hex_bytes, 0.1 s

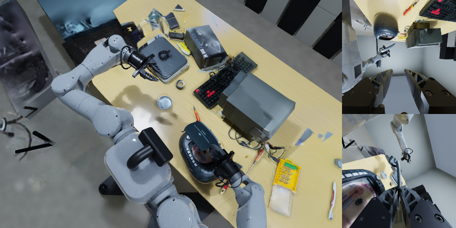R 184 1020 257, -54 14 83, 33 -87 37, 6. L -57 947 572, 80 9 -60, 60 0 80, 29. Camera 1262, 0 93 37, 100 0 0

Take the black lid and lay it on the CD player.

7F474579685F78868DFFF7FA7FE7FF7FD7F98059EA
